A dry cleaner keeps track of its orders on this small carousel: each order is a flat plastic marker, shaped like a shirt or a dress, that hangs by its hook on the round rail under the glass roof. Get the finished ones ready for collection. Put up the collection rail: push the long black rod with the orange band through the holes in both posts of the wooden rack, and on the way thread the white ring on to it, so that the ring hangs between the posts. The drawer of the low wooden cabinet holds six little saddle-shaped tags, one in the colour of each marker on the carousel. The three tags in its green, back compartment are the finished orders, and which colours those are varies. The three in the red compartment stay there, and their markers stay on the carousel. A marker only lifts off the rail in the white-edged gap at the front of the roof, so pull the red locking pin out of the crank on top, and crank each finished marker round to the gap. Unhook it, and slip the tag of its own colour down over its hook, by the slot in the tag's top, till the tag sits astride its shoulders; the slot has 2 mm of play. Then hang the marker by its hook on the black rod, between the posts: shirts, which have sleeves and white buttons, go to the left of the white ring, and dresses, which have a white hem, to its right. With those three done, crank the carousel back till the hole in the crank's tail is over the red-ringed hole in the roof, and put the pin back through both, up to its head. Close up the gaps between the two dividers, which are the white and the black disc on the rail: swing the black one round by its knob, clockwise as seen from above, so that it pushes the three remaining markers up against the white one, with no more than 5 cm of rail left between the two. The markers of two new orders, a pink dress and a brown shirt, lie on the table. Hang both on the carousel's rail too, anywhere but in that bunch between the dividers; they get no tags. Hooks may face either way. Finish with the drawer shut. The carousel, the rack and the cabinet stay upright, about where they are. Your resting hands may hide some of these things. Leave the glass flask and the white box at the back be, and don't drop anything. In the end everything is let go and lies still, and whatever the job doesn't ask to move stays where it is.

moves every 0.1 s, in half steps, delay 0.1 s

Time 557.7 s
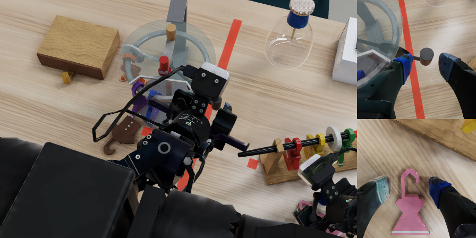C563 R553705304474590536581500559037e563617249 L512669339538557573588502453027e445642275

R501500502500500500470 L502498501500500500479
R500500500500500500479 L501498502500500500485
R501500502500500500479 L502498501500500500485
R500500500500500500479 L502498501500500500485
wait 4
L488498489500506500490
L475498478500512500490
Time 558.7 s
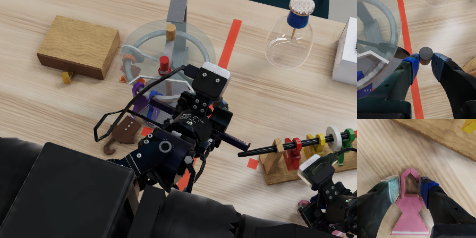C563 R553705304474590535581500559022e563618249 L513669339539558572588501452016e445642275

L465496473502514499490
L460500472502514499490
L457502476502514499490
L456500478502512499490
L455498482502512501490
